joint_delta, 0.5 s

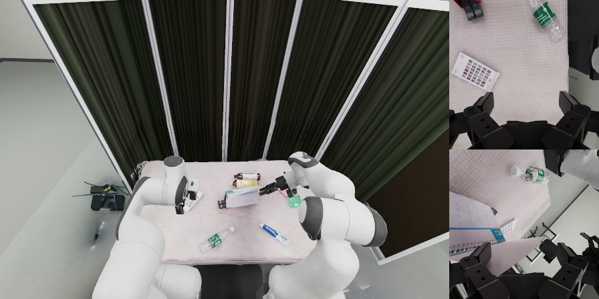R joints -14 9 2 -128 53 95 46, 454 -150 248, -20 86 -47, -68 23 70, 85. L joints 0 -41 0 -154 1 112 46, 324 254 314, -1 2 -100, -100 3 1, 85. Camera -111 48 1163, 70 2 -72, 4 -100 2

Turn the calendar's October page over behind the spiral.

R519589520657514483574500
